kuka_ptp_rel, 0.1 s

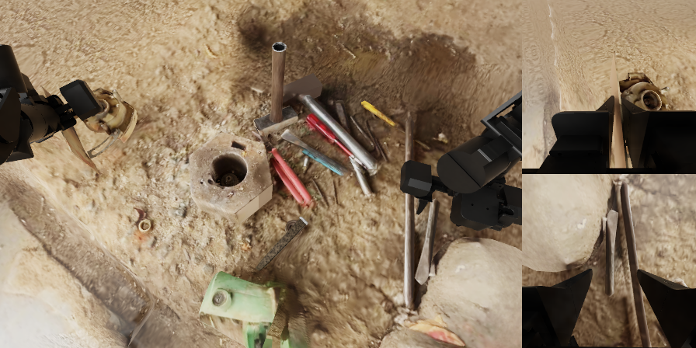R joints 27 71 41 -48 -13 -38, -13 -248 66, -21 22 -95, 84 54 -6, 65. L joints 34 140 129 -38 -11 -18, 573 211 113, 66 -14 -74, -12 -99 8, 3. Camera 63 101 592, 33 -24 -91, -61 -79 -1

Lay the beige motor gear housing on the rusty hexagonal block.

R: GRIP(65.6)
L: PTP_REL {A1 -1.48, A2 -1.54, A3 -0.71, A4 -0.72, A5 0.85, A6 0.86}
L: GRIP(0.0)
